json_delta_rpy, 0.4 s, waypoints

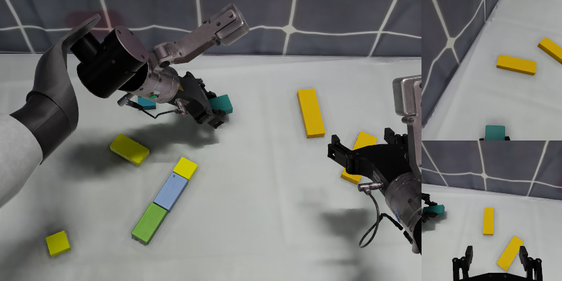R 462 -219 159, 79 14 -60, 16 -99 -2, 71. L 585 -6 46, 23 -53 -82, -91 -41 1, 31. Camera 117 -6 852, 45 0 -90, 1 -100 0

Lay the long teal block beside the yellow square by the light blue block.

{"left": {"position": {"x": -69.6, "y": 0.9, "z": 13.6}, "rotation": {"roll": 0.1, "pitch": -0.2, "yaw": -26.3}, "grip": 0.24}}
